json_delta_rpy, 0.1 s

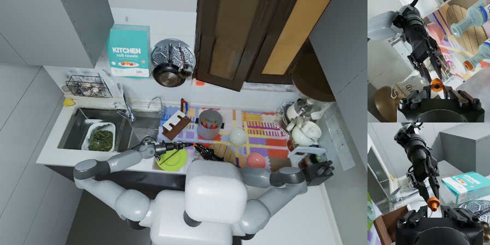R 448 -15 208, 48 85 19, 23 -33 92, 28. L 452 16 215, 28 -95 -15, 52 28 -81, 26. Camera -89 42 1349, 52 3 -85, 9 -100 2

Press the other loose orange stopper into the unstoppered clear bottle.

{"right": {"position": {"x": 1.3, "y": -11.8, "z": -2.9}, "rotation": {"roll": -0.8, "pitch": -0.7, "yaw": 0.0}, "grip": 0.24}, "left": {"position": {"x": -0.9, "y": 3.7, "z": 2.1}, "rotation": {"roll": 1.7, "pitch": 1.0, "yaw": 0.5}, "grip": 0.18}}
